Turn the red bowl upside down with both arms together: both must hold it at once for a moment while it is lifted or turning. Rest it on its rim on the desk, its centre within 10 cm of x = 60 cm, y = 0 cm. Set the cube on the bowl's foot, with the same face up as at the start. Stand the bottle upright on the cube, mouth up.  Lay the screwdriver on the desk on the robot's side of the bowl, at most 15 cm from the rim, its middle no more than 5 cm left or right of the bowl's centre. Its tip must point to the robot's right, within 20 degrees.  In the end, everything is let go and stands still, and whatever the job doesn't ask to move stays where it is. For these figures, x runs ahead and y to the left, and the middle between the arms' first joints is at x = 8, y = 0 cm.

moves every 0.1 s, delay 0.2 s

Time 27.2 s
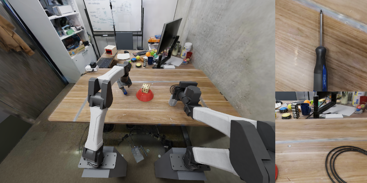C546 R574623367503530595600501497041 L470637396478587544590501543061

R500500501500500500479 L487538508497501502500
R500500501500500500489 L486538505496501502500
R500500501500500500490 L488534503496502502500
R500500501500500500491 L490529502496502502500
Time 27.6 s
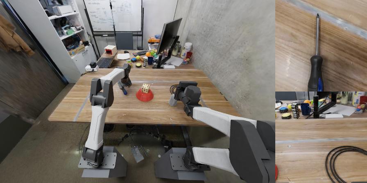C546 R574623368503530595600501497022 L469644402479586547590498544061

R500491501500500500491 L492521499496502502500
R500482500500500500491 L493513498498502502500
R500460500 L495505499
R500439500504500500490 L495501499
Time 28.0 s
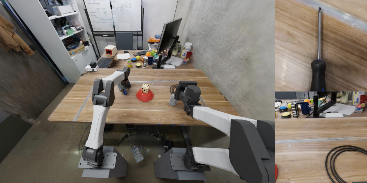C546 R574623368503532595600501497021 L467652403479587544590500544061

R490417508508499500490 L494502496
R481408514510498500490 L494502496
R461425522508496500490 L495502496
R447446526506495500490 L495502496
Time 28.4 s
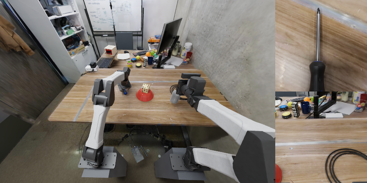C546 R572605370502535594600501498021 L468652404479587545590499543061

R438469531502495501490 L494502496
R437487532499496501490 L494502496
R438489533499497501490 L495502496
R438484533500497501490 L495502496
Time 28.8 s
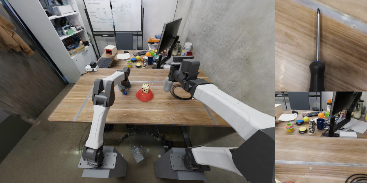C546 R551589380491530595600499509021 L468652403479587545590500543061

R441481532502497501490 L495502496
R443481531502497502490 L495502496
R454495525501498502490 L495502496
R462507521501499502490 L495502496
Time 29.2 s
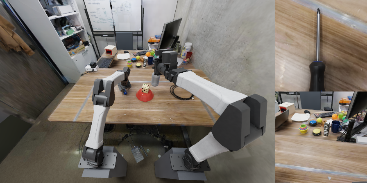C546 R529585392484531594599499517021 L468652403479587545590500543061

R478519512 L495500498
R489521506 L497496500
R497513501 L497496500
R500513498 L497496500
